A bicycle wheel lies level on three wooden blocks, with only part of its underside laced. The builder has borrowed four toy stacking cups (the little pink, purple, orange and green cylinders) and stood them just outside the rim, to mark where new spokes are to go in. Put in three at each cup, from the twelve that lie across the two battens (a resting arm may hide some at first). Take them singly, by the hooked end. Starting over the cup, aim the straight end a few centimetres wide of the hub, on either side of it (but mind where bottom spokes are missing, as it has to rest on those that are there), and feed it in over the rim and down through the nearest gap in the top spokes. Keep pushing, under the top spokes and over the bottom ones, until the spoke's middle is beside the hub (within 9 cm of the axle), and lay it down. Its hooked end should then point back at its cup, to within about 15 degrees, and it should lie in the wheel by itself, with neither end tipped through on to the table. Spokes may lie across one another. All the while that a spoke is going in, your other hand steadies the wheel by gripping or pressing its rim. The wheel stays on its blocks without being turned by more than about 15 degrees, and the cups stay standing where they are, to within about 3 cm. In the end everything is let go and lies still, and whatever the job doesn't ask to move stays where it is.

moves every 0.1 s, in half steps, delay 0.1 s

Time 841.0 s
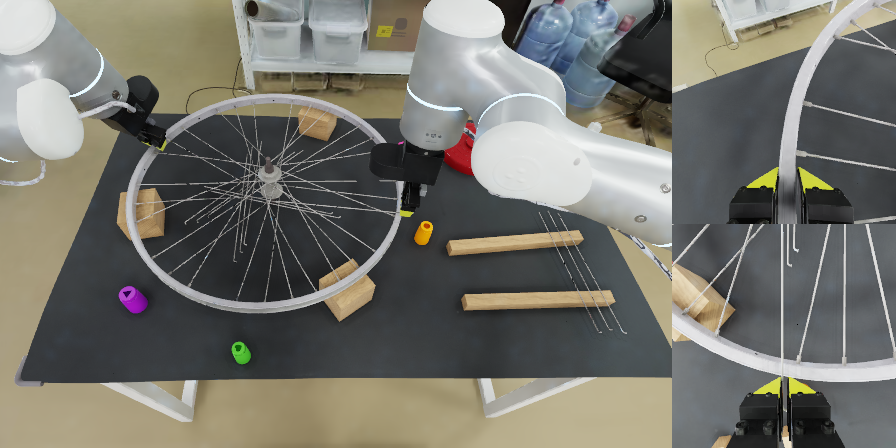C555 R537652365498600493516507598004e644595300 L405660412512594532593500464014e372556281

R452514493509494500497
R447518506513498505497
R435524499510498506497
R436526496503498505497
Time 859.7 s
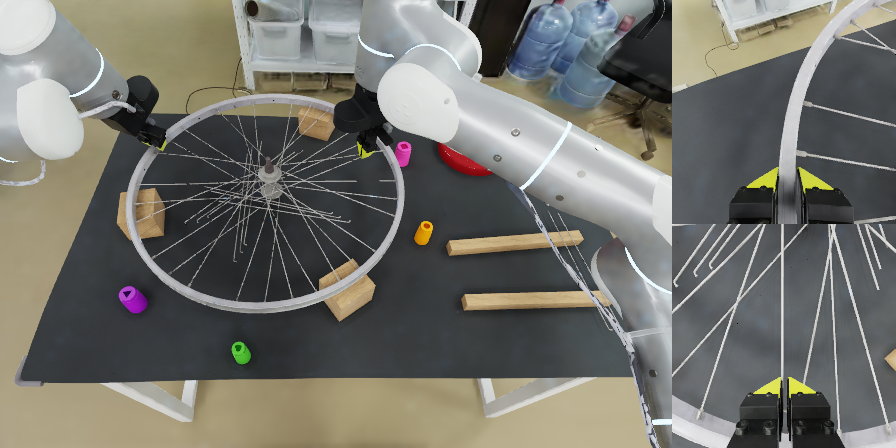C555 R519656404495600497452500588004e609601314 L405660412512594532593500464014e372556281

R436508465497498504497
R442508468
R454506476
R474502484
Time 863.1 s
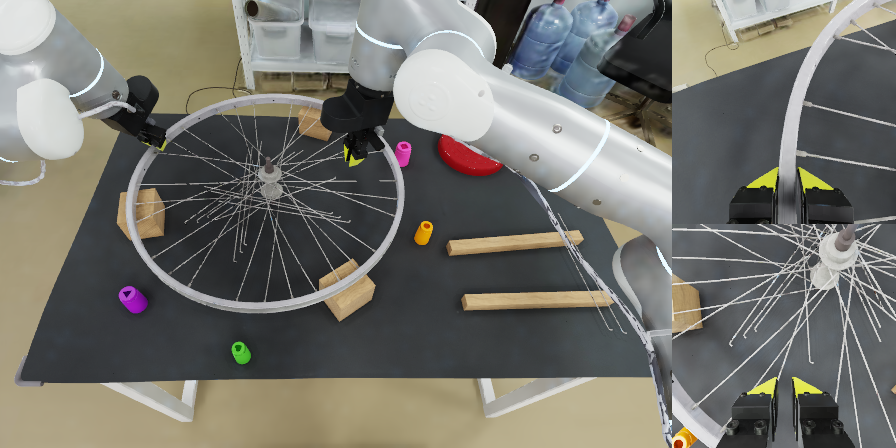C555 R518640387486599492458501591012e620596310 L405660412512594532593500464014e372556281

R589420454502532499500
R576436460504526498500
R560454468504520498500
R557486467502522499500
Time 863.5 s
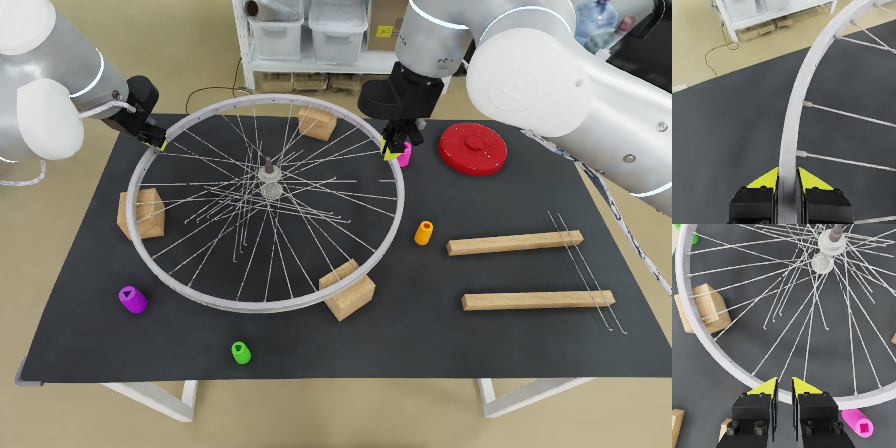C555 R532628379486599496478501598012e636591303 L405660412512594532593500464014e372556281

R563506464500526500500
R566518463499530498500
R566520463499530498500
R564522462499528498504
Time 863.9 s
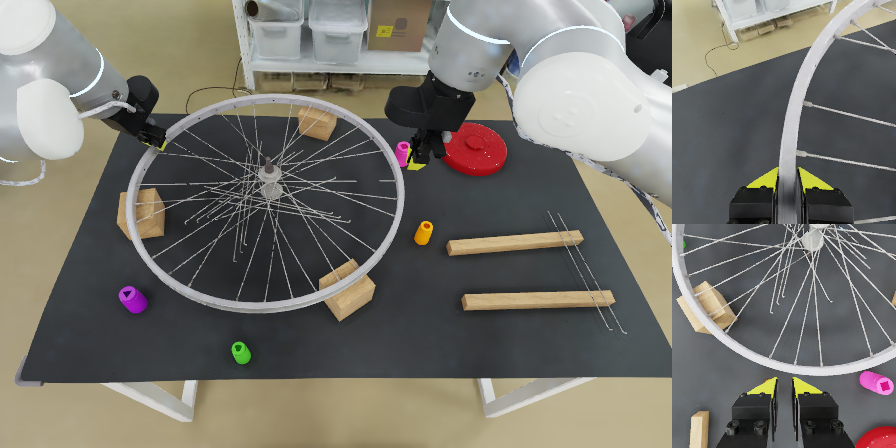C555 R543630373485599499500501600012e648591296 L405660412512594532593500464014e372556281

R564522462499530498500
R564522462499532498500
R565522461501534497500
R566522463501534497500
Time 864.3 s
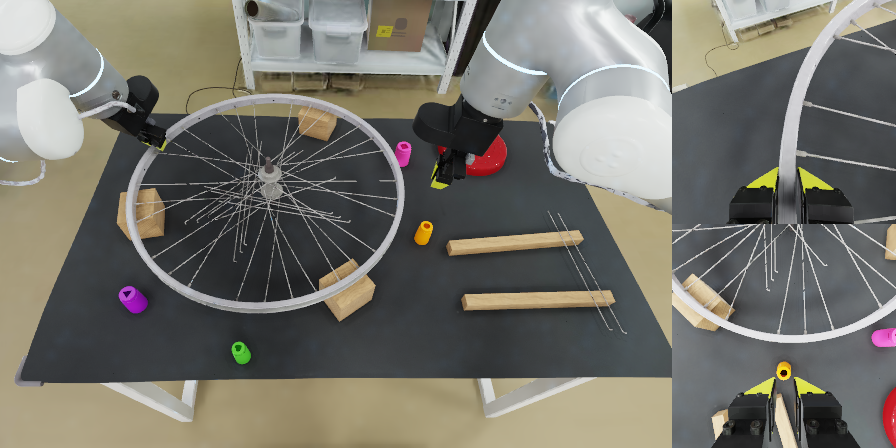C555 R554633366486599502525501597015e660590286 L405660412512594532593500464014e372556281

R565524461499532498500
R565524461499534498500
R565524461499534498500
R564522462499534498505
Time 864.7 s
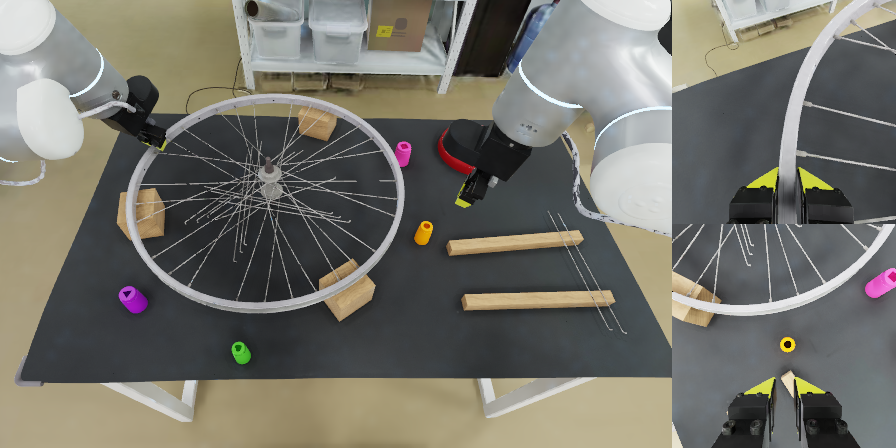C555 R566638359487599505549502587015e669589274 L405660412512594532593500464014e372556281

R565522464500534496505e541474429
R566522463500534496500e537470426
R567524460498534496500
R567526460499534498500
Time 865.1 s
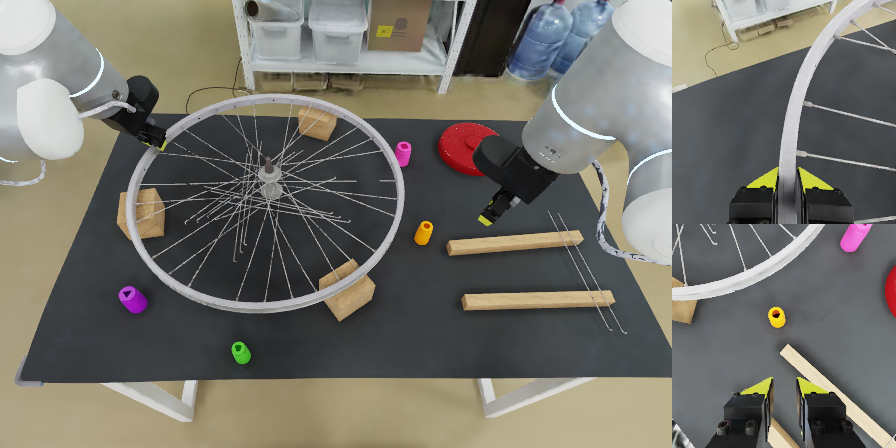C555 R578641352490599508570502572019e677585261 L405660412512594532593500464014e372556281

R565524461499534498500
R567524460498532496500
R565522461498530496500
R565522461498530496500
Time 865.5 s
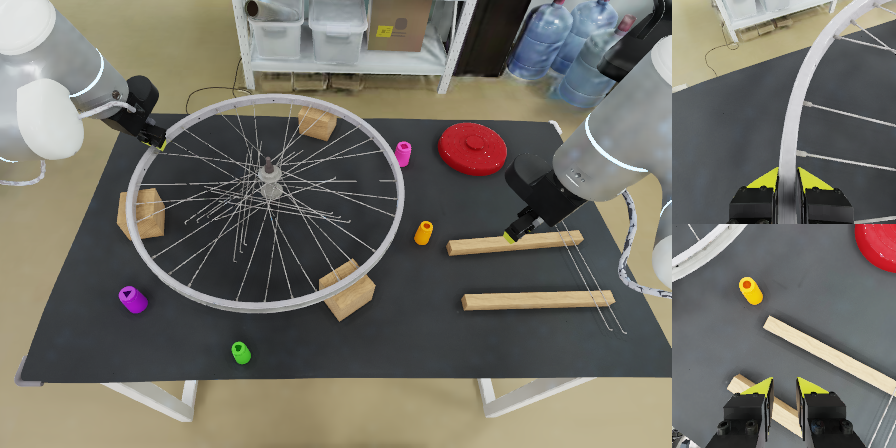C555 R589645345492599509585502553019e681580246 L405660412512594532593500464014e372556281

R565522461499528498500
R565524461499526498505
R566526458498528496505
R566526458498526496500
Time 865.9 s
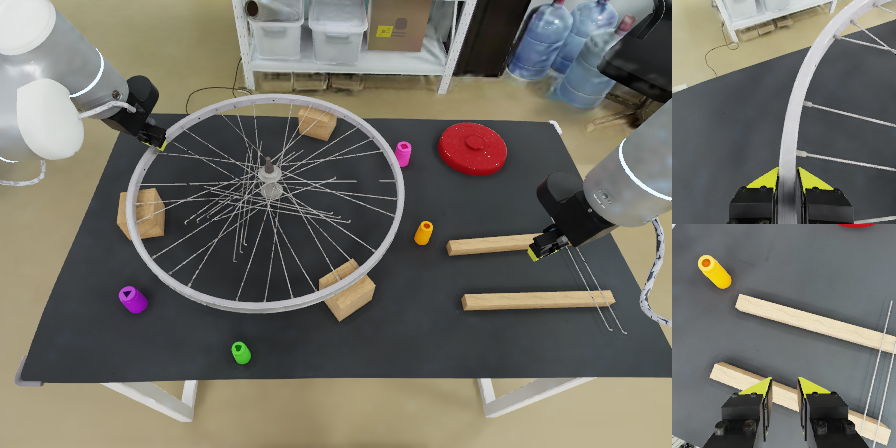C555 R601649339495599511594501535024e682573232 L405660412512594532593500464014e372556281

R566524458498522496500
R568524457496520497500
R568524457496518497500
R566524458499518498500
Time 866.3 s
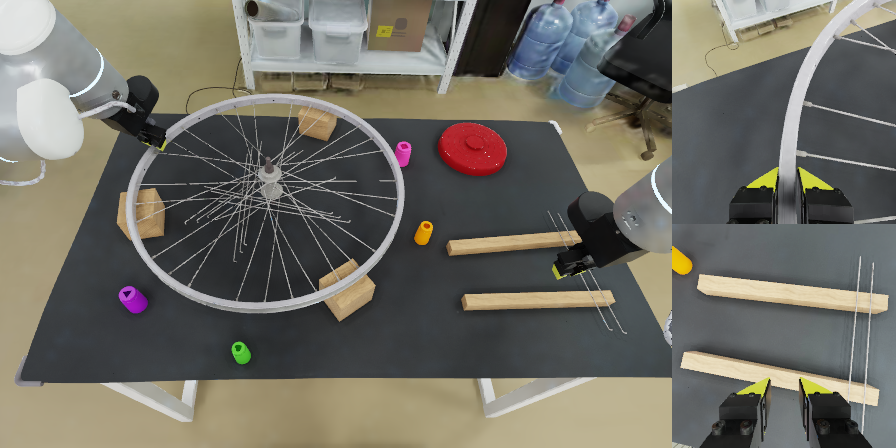C555 R612653332497599511598501522024e680564218 L405660412512594532593500464014e372556281

R566526458498516496500
R568528453496512497500
R564526457496508497500
R545520469496506497500
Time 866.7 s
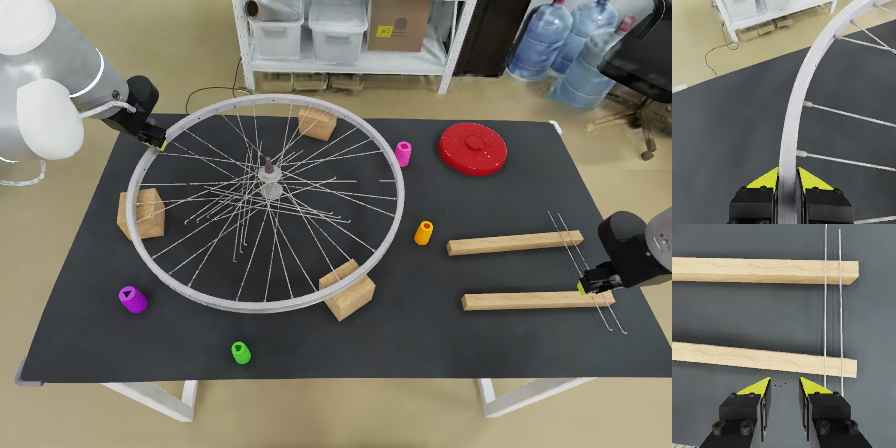C555 R624657325498599512599500514024e675555208 L405660412512594532593500464014e372556281

R534520474e480474478
R531518478e483480479
R534520474
R526516480
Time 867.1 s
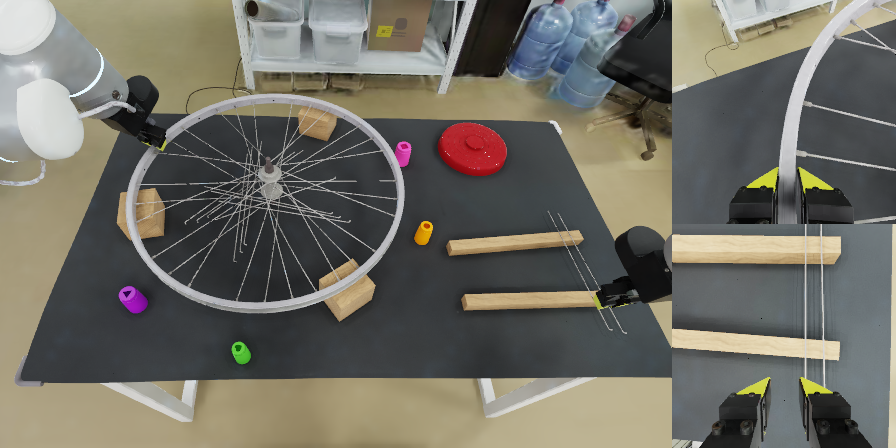C555 R630660321499599511599499513024e672551203 L405660412512594532593500464014e372556281

R520512486
R516510488
R513508489
R509508491
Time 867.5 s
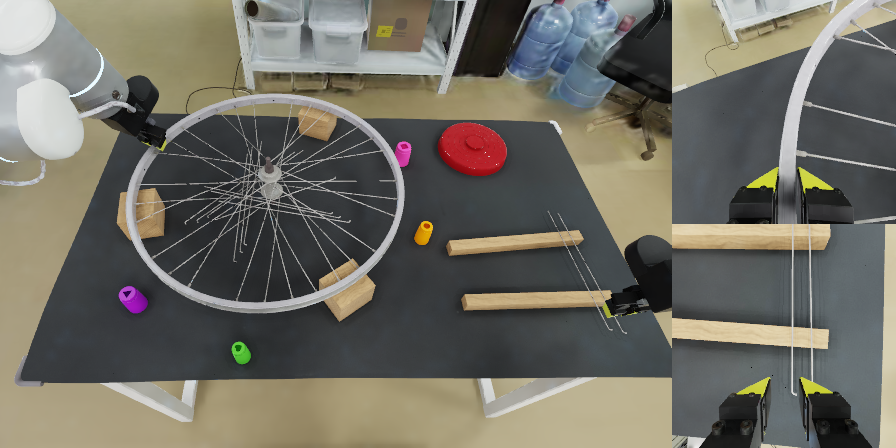C555 R634662319500599511599499513024e671551200 L405660412512594532593500464014e372556281

R508506494
R508506494
R508506494
R508506494
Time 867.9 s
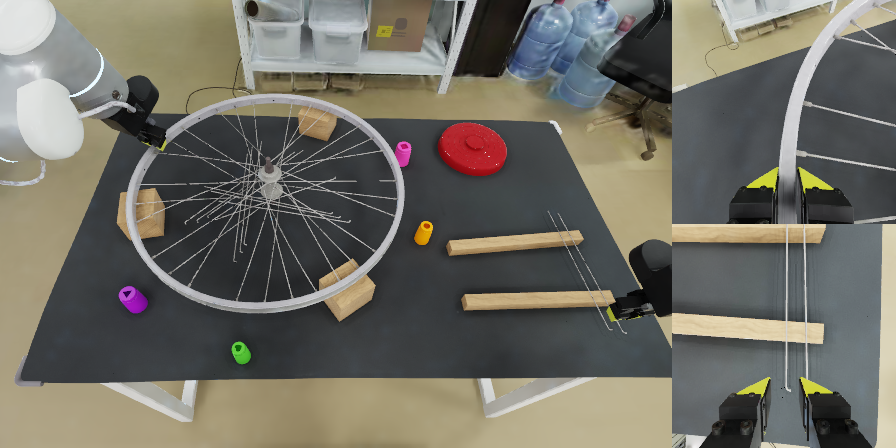C555 R636663318499599511599499513024e671552199 L405660412512594532593500464014e372556281

R504504496
hold
hold
hold
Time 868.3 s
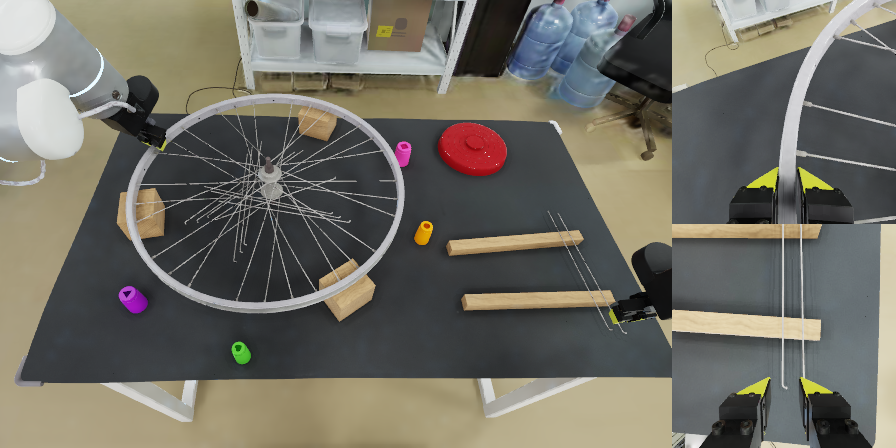C555 R636663317499599511599499513024e672552198 L405660412512594532593500464014e372556281

R498516505501502502487
R497530508500502500487
R503534505497500499493
R502528504
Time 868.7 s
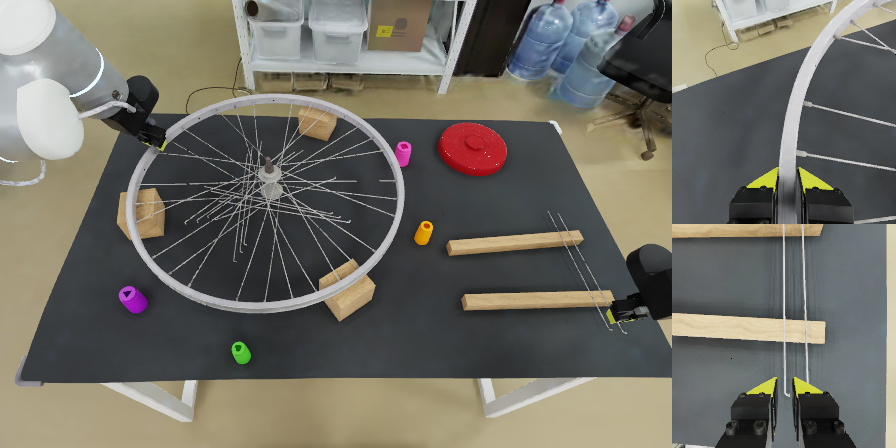C555 R636668318499599511599500512012e673553200 L405660412512594532593500464014e372556281

R502522504
R501520502
R501516502
R501514502
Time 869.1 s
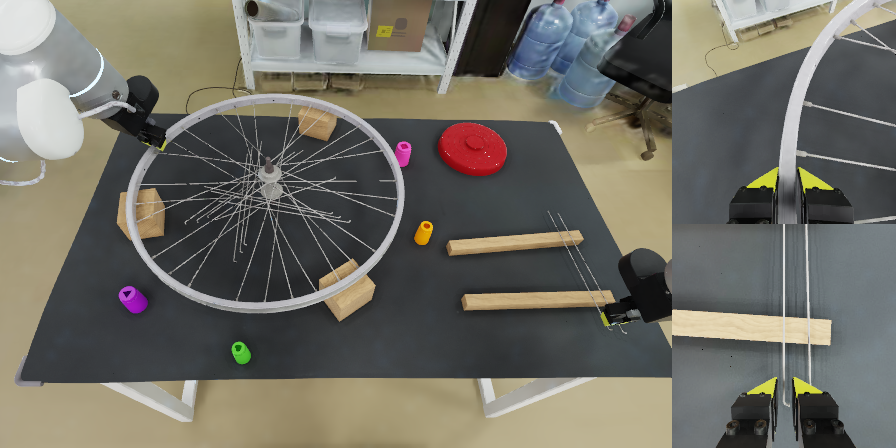C555 R636671319499599510599500512012e675556202 L405660412512594532593500464014e372556281

R501512502
R500510500
R501508502
R501502502500500500488
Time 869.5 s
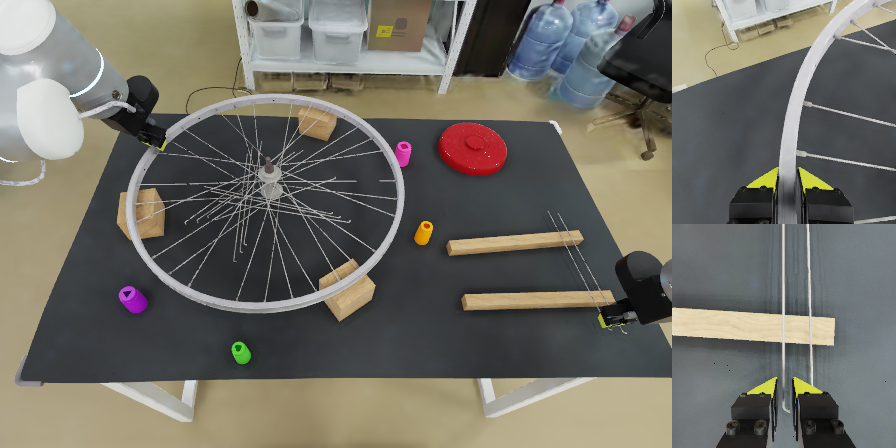C555 R636673319499599510599500512012e676557203 L405660412512594532593500464014e372556281

R501496502500500500488
R501496502
hold
hold
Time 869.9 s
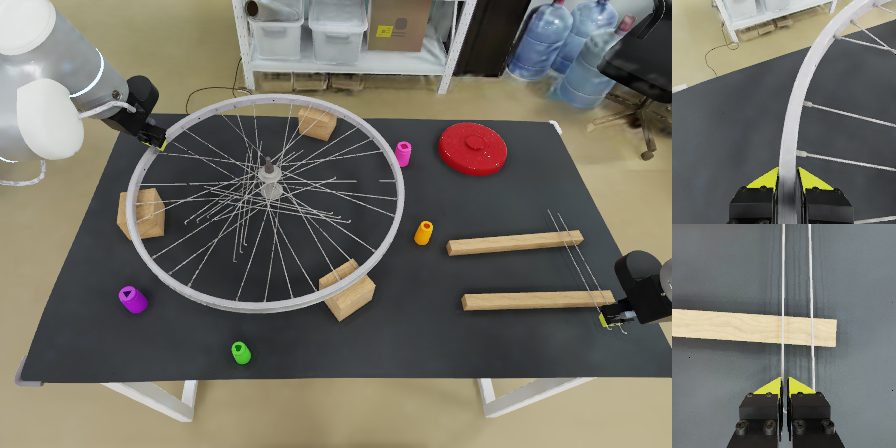C555 R636673319499599511599500513004e675557203 L405660412512594532593500464014e372556281

hold
R503486501
R503472501
R498454510
R494448514
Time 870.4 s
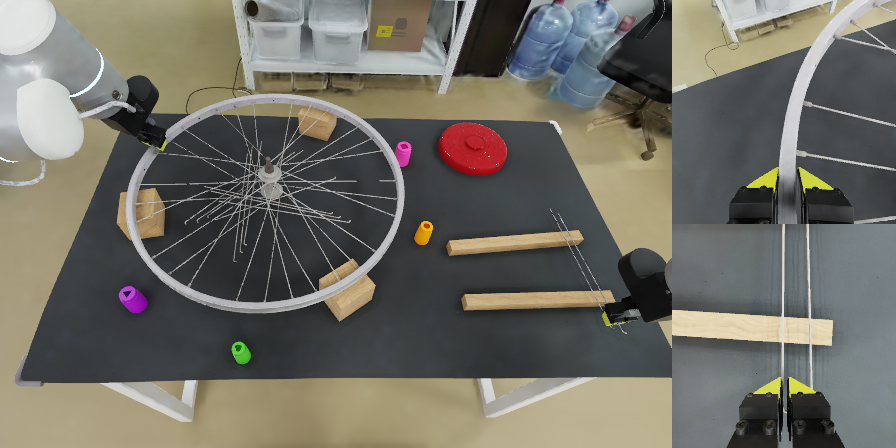C555 R636669318498600509599501512004e674555203 L405660412512594532593500464014e372556281

R475432544502496499497
R459422570502494499497
R446408594505480497497
R438408600508468498497
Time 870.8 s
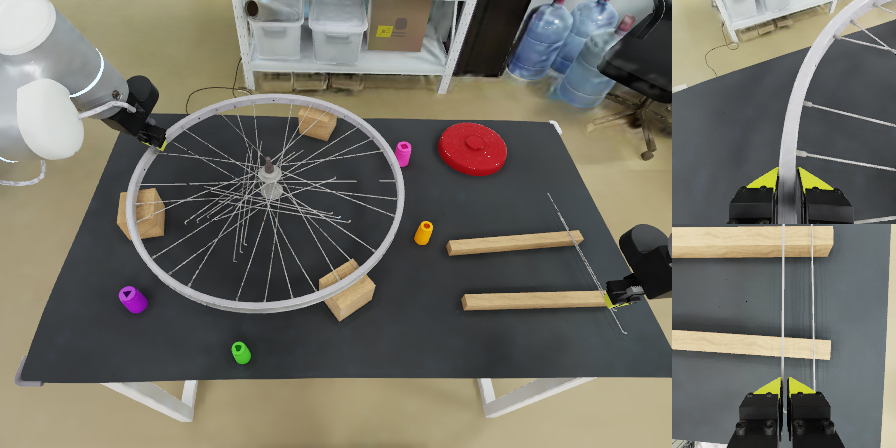C555 R630657327499600507598500517004e675556209 L405660412512594532593500464014e372556281

R437416598507462501497
R439424588505460502497
R442436580504462503497
R445444574504462503497
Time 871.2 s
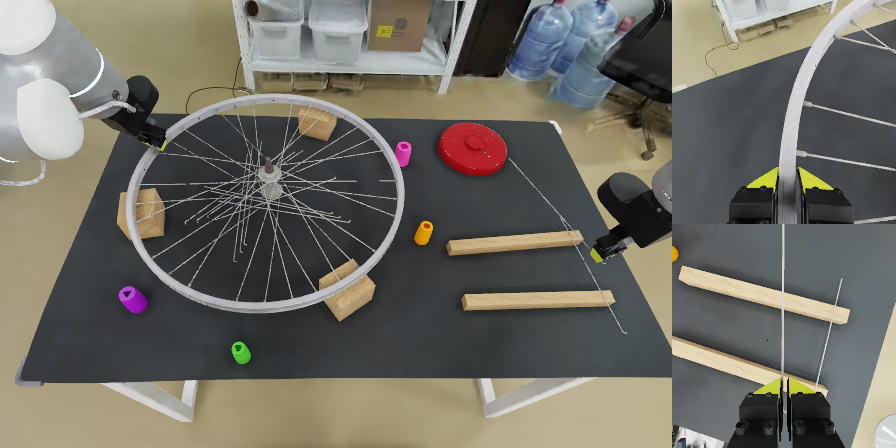C555 R621643342499600508590498543004e681567225 L405660412512594532593500464014e372556281

R446466571502462504497
R446480571501462502497
R448496566501462502497
R448500562501462502497
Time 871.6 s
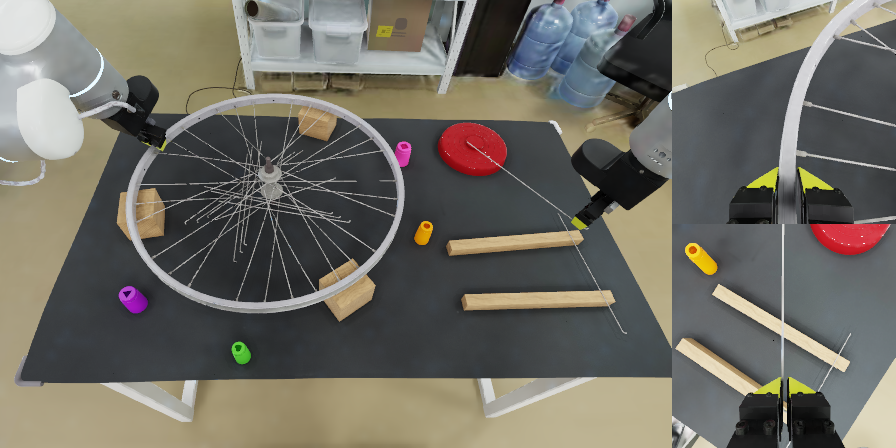C555 R613638354497600508574497567004e681576241 L405660412512594532593500464014e372556281

R451504558498462501497
R451504560498462501497
R452504562498462501497
R451504560498462501497
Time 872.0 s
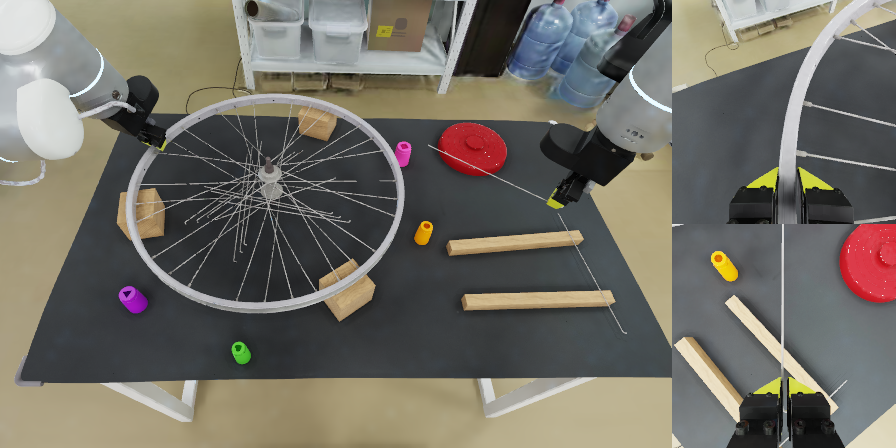C555 R605639365496600505552497585004e678583257 L405660412512594532593500464014e372556281

R451504560498462501497
R451504558500462500497
R451504558500464500497
R452504557498464501497
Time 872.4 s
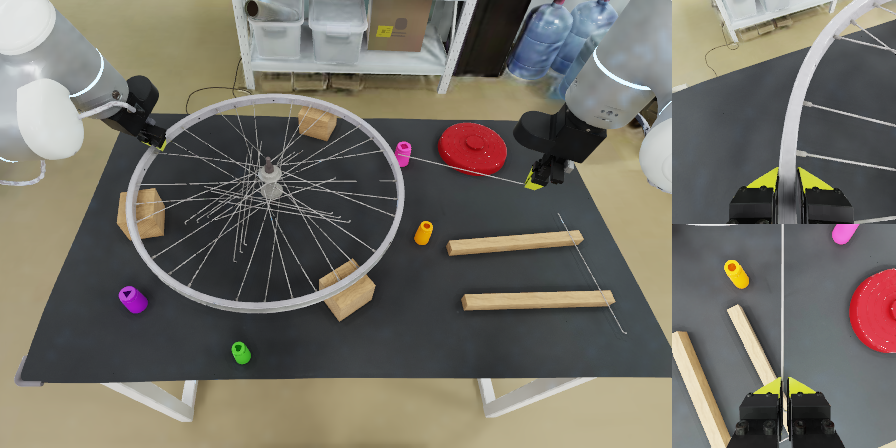C555 R598639376496600504525497597004e672588270 L405660412512594532593500464014e372556281

R453504559498464501497
R453504559498464501497
R451506558499464498497
R450506561499466498497
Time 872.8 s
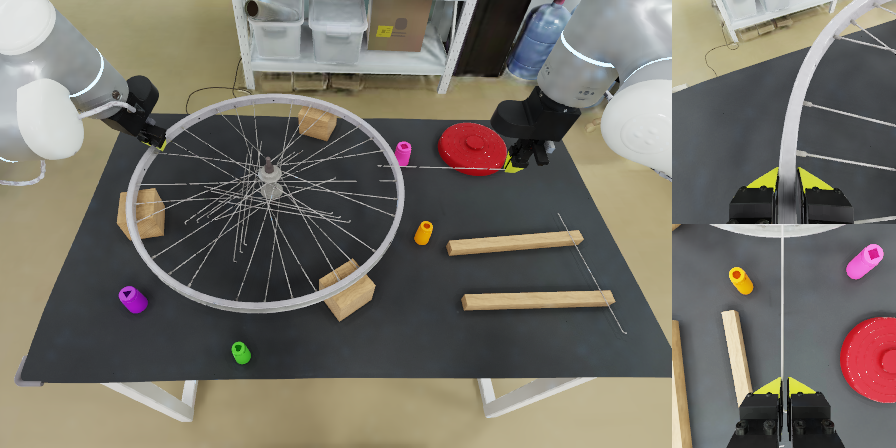C555 R591640387496600502498498600004e663591282 L405660412512594532593500464014e372556281

R447506560498466501497
R448506562498468501497
R451506562499472498497
R450506561499474498497
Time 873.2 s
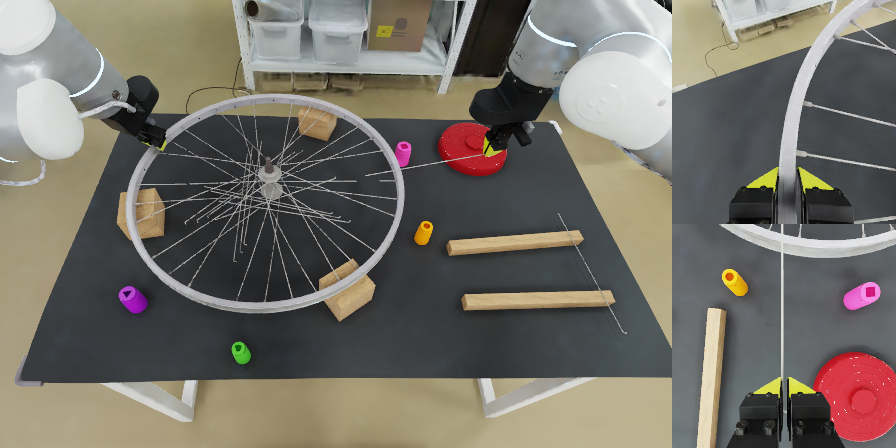C555 R583640399497600500473499596004e652593293 L405660412512594532593500464014e372556281

R449506559497476499497
R450506561498478501497
R449506563500482500497
R448508562499486498497
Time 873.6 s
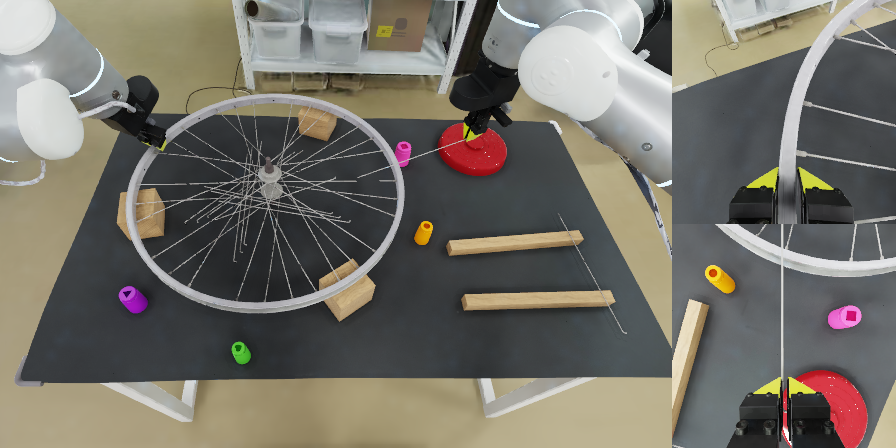C555 R575641410497600500457499590004e639594302 L405660412512594532593500464014e372556281

R463508538497492499497
R467512532498496501497
R473514536500496500497
R470516535
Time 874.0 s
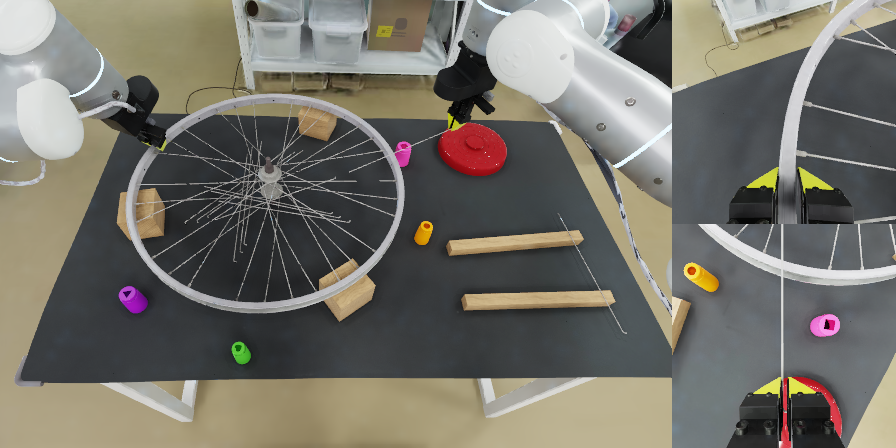C555 R570642418498600499453500588004e628595308 L405660412512594532593500464014e372556281

R473514522500498500497
R478510518
R484510517
R484510517
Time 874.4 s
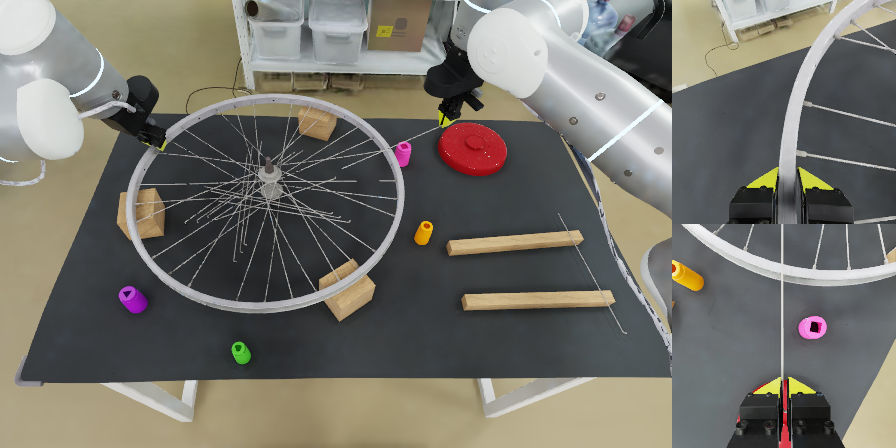C555 R566644422497600499452500588004e622596310 L405660412512594532593500464014e372556281

R485508514
R486506512
R487506511
R489506510
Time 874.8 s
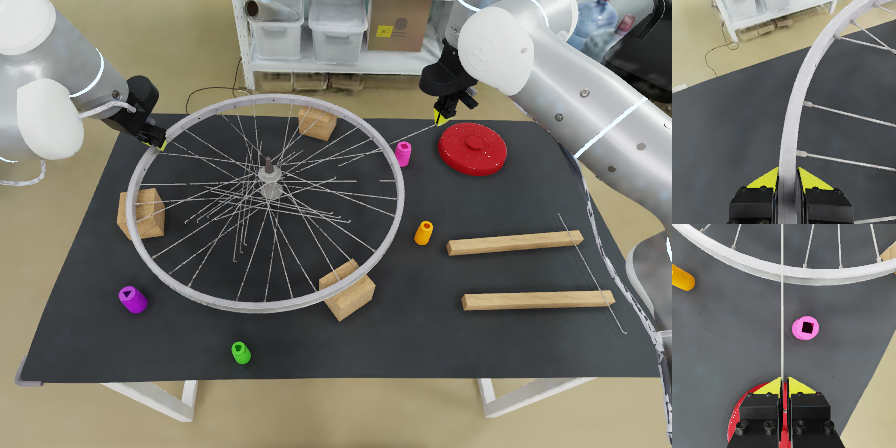C555 R564646425497600499452500588004e618596311 L405660412512594532593500464014e372556281

R489506510
R488504508
R491504504
R492502502
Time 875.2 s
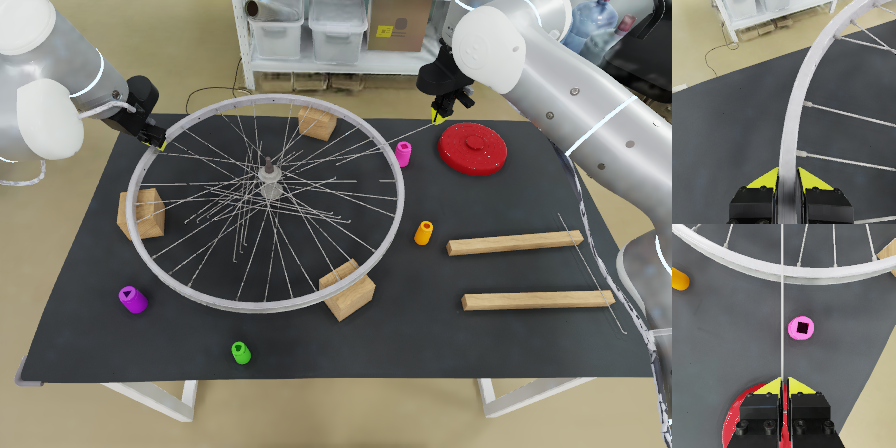C555 R563646426497600499452500588004e616596312 L405660412512594532593500464014e372556281

R496502500
R496500500
R496500500
R496500500
R496500500
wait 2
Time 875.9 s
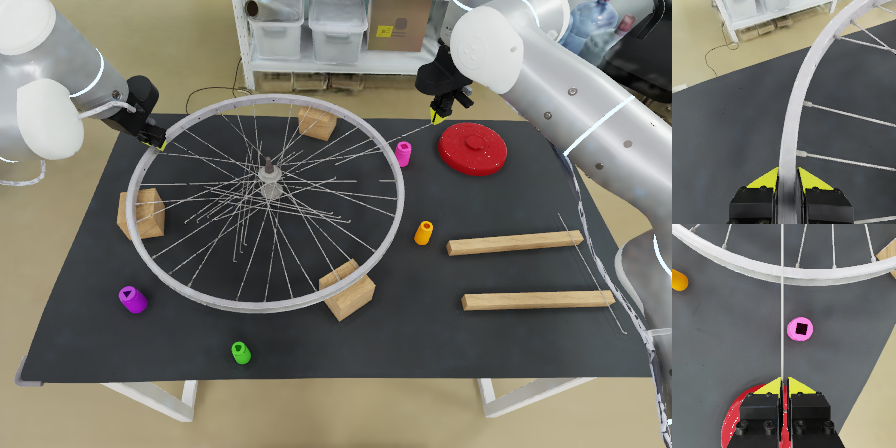C555 R563646426497600499452500588004e615596312 L405660412512594532593500464014e372556281

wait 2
R482508491503498496497
R467518483503498492497
R458524474502498495497
R458526474
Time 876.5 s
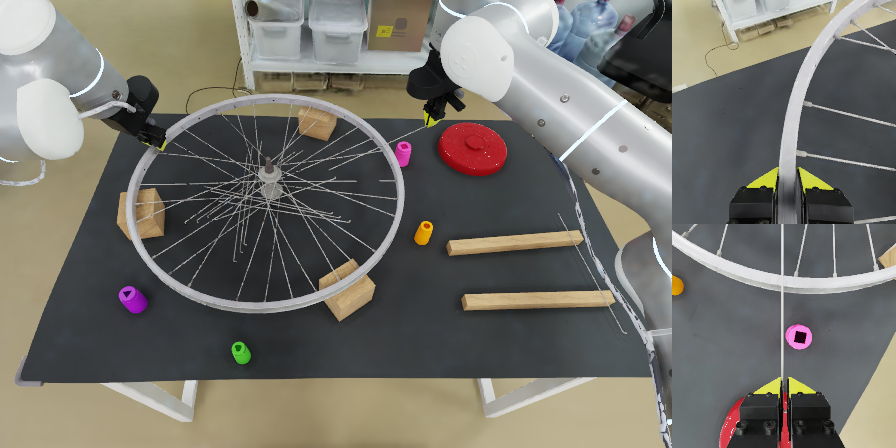C555 R557648424501600501452499588004e616597312 L405660412512594532593500464014e372556281

R453522468
R442516464
R452508470
R450506471496496502497
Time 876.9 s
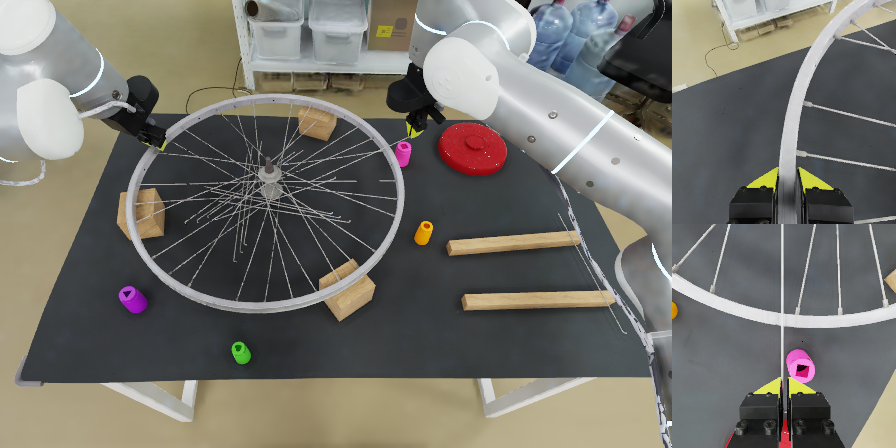C555 R548652418501600501452500588004e616599312 L405660412512594532593500464014e372556281

R444506468
R454504476
R448502472
R442500468499500503497
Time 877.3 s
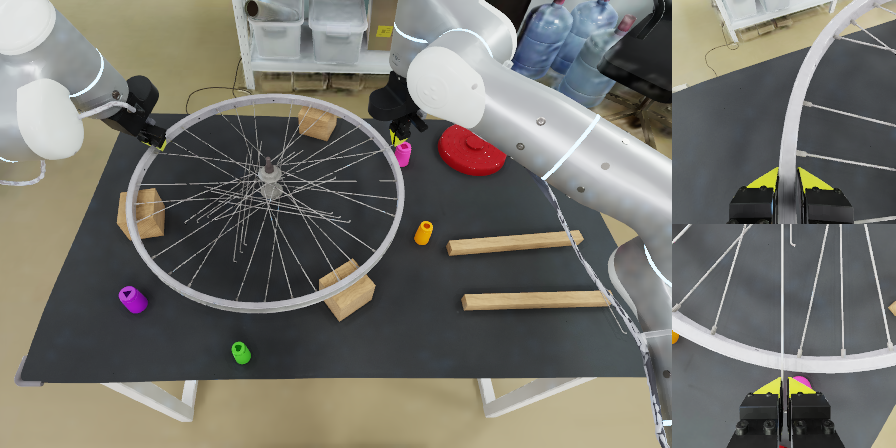C555 R539653413500600499452501588004e614599313 L405660412512594532593500464014e372556281

R454500476
R457506477498498505497
R456514475496500506497
R449518469496500506497
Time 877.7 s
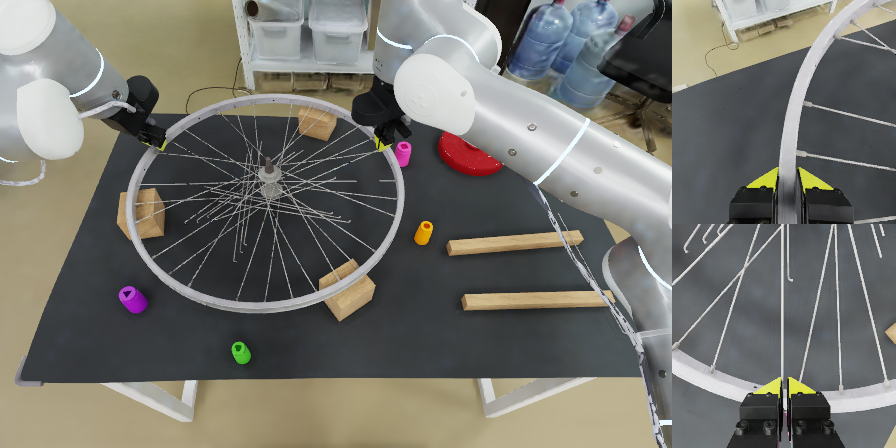C555 R529653408497600499452500588004e613600313 L405660412512594532593500464014e372556281

R446518467496500506497
R447516466496498506497
R448516468496498504497
R452516470
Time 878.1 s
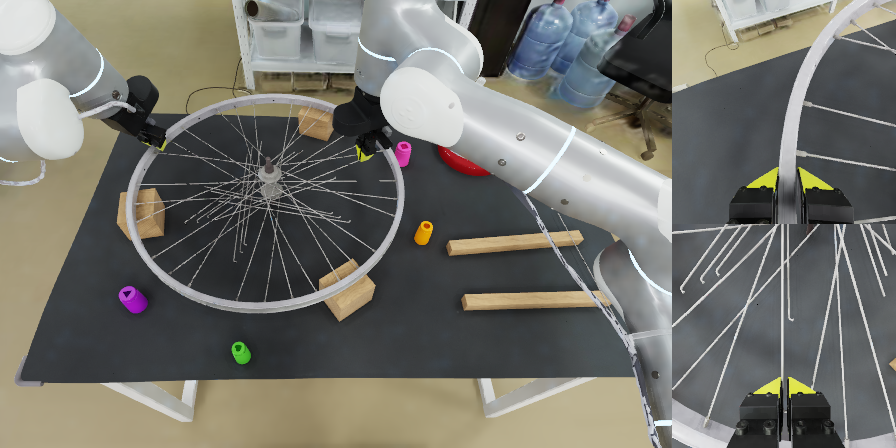C555 R519656402494600497452500588004e611602314 L405660412512594532593500464014e372556281

R454512474497498504497
R463508478
R475514486498500505497
R484518490496500506497
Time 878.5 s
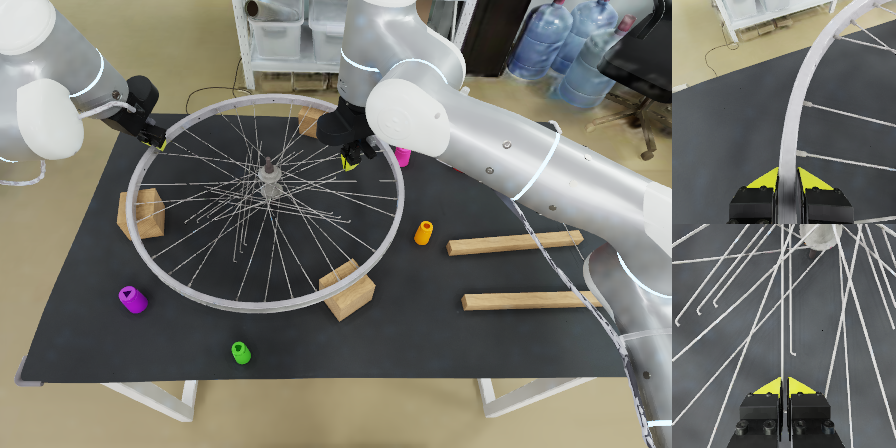C555 R511658398491600496451500587004e609604314 L405660412512594532593500464014e372556281

R491522491496500506497
R495520494496502506497
R495516494
R496512496497500504497
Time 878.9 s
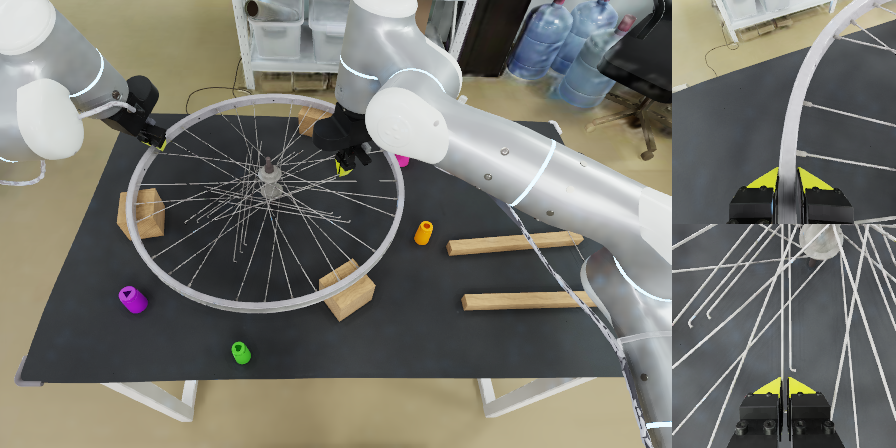C555 R510662397488599494452500587004e609607314 L405660412512594532593500464014e372556281

R496510496
R496508496
R495506494
R493504495
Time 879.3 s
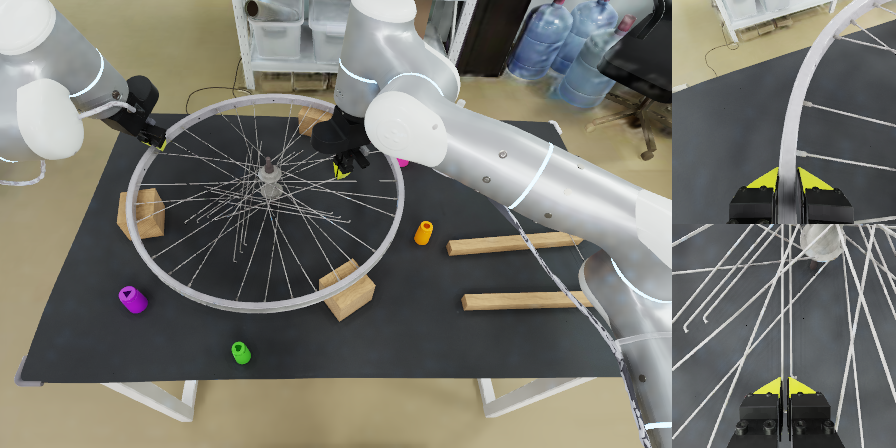C555 R508663396487599493451500587004e609608314 L405660412512594532593500464014e372556281

R496504497
hold
hold
hold
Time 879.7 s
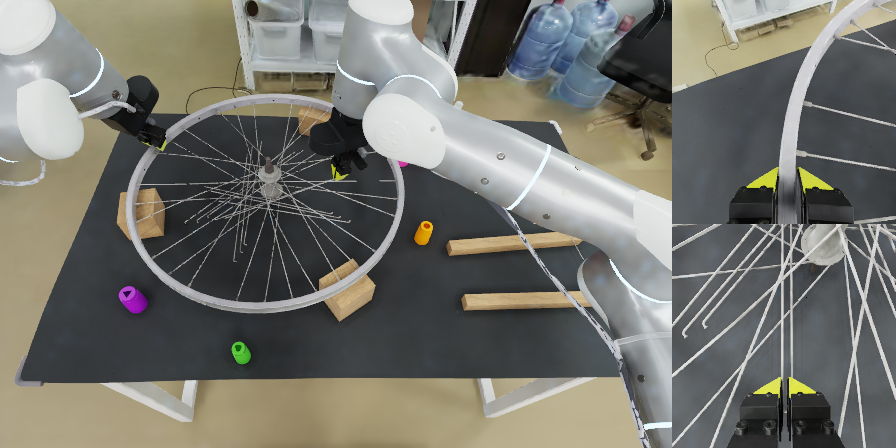C555 R508663396487599493451500587004e609608314 L405660412512594532593500464014e372556281

R503500501498500501514
R503500501498500501508
hold
hold
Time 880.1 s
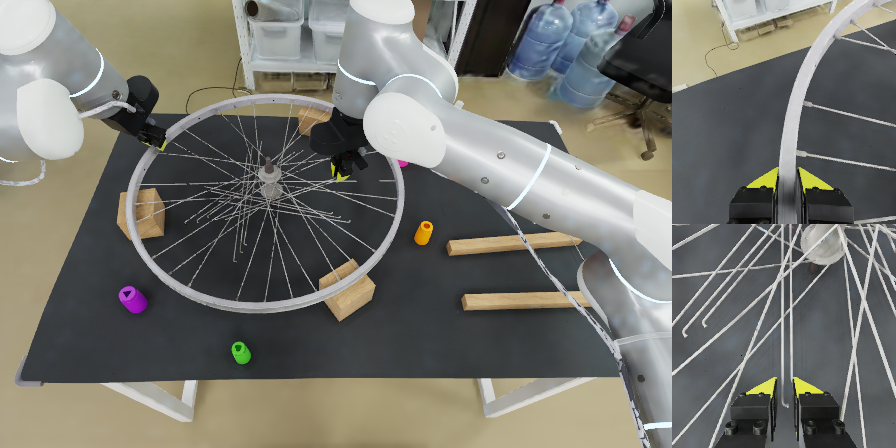C555 R508663396487599493451500587012e609608314 L405660412512594532593500464014e372556281

hold
hold
hold
R500484500
R503468501
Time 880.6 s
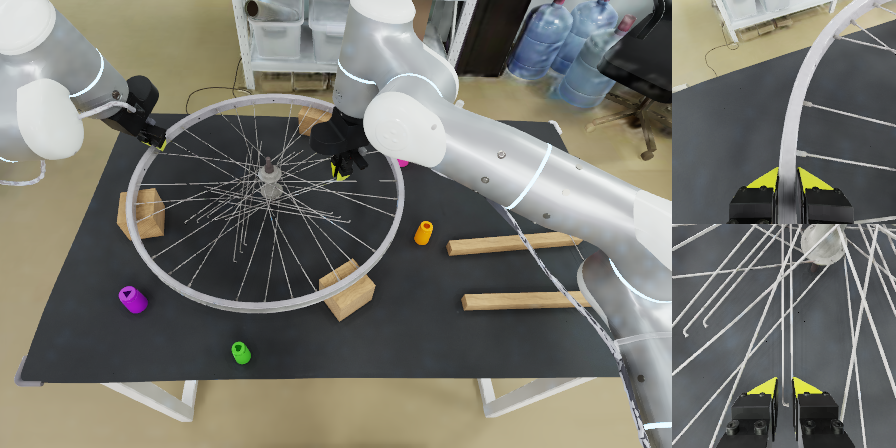C555 R508663396487599492451501587012e609607314 L405660412512594532593500464014e372556281

R506442504
R514424506
R540412491503502501500
R565408474503504501500
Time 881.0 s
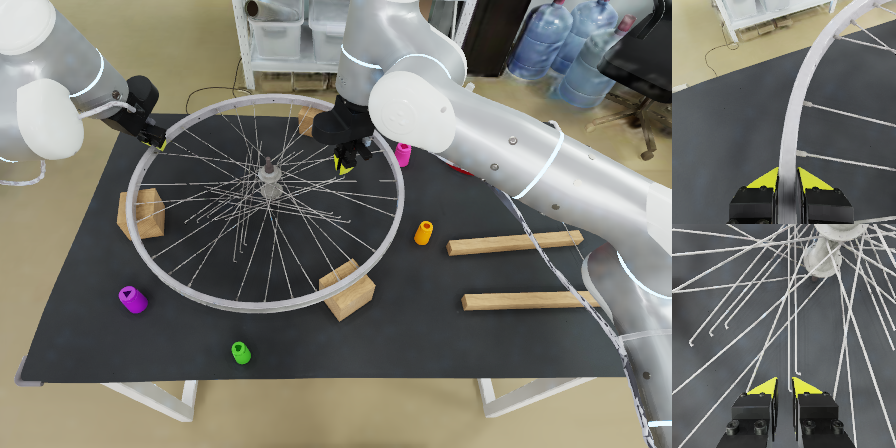C555 R511653394487599491451502587012e613603313 L405660412512594532593500464014e372556281

R584408463504512500500
R590414457504520500500
R591416455503524501500
R591416453502530499500
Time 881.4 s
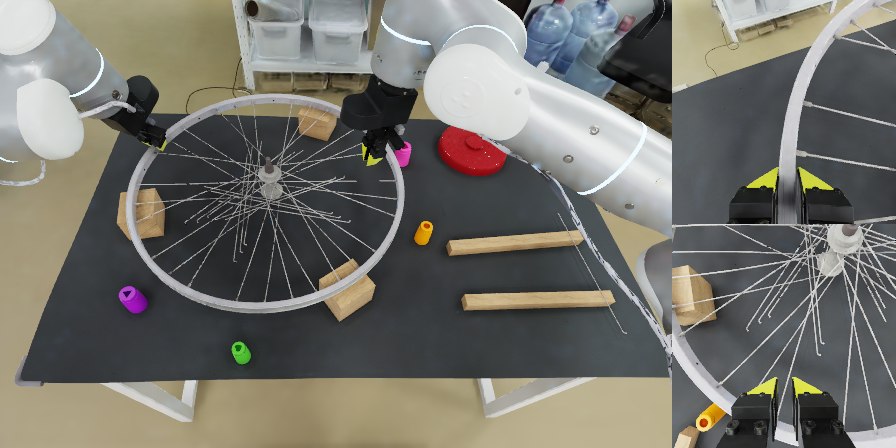C555 R526637385486599493463502593012e627596308 L405660412512594532593500464014e372556281

R582432462504528498500
R569448468504524498500
R565480465502526499500
R565500465502528499500
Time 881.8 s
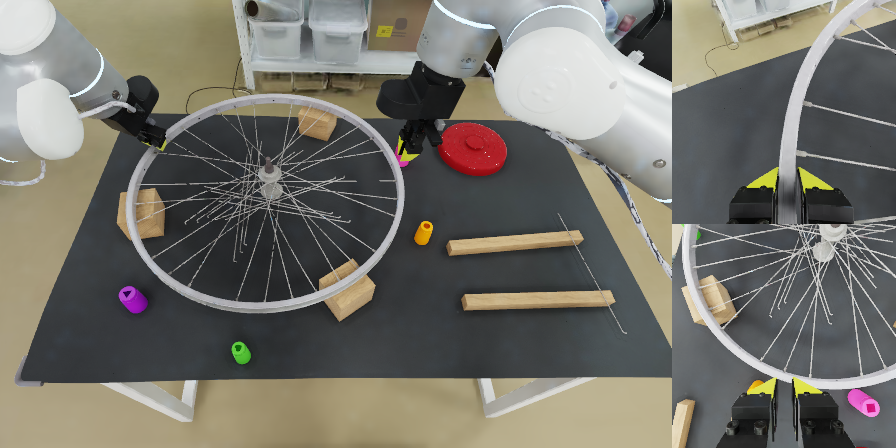C555 R540627378485599496484501599012e642592300 L405660412512594532593500464014e372556281

R568516462501530497500
R568520462501530497500
R566520463501530497504
R567518464501530497500
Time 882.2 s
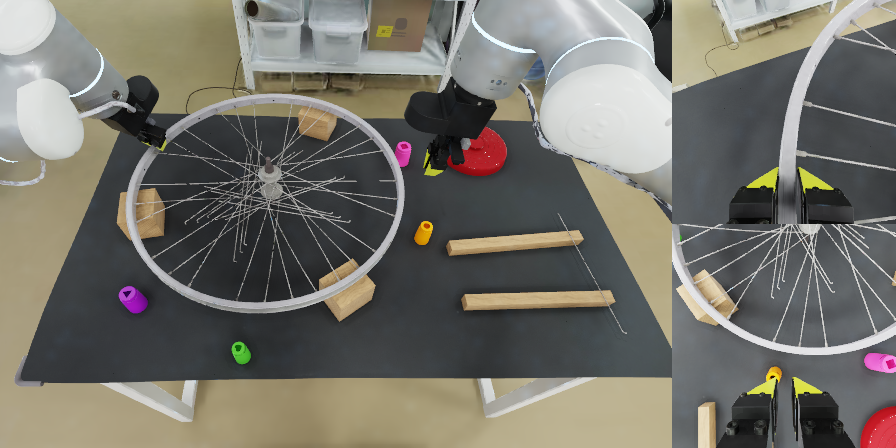C555 R551631371486599499507502600013e654592291 L405660412512594532593500464014e372556281

R566518463501532497500e563486438
R566518463502534499500e561484434
R571520463501534497500
R571524463498534496500
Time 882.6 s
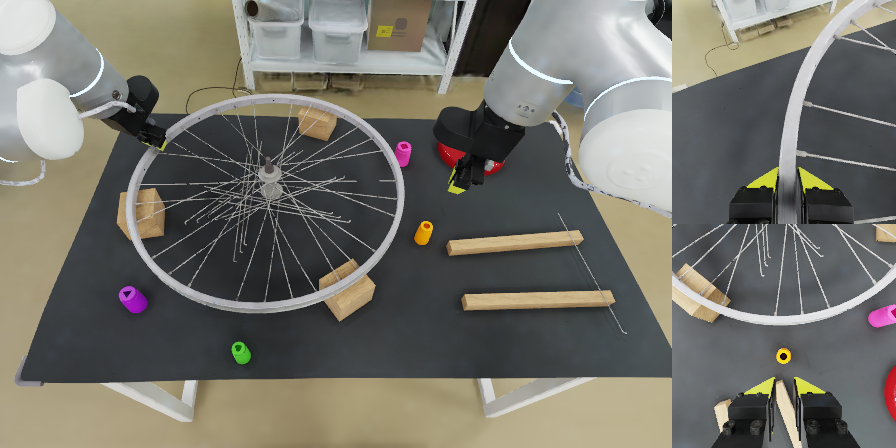C555 R563634364486599503531502595015e665591280 L405660412512594532593500464014e372556281

R568522462501534497500
R566520463501534497500
R567520460500534496505
R565520461499534498505
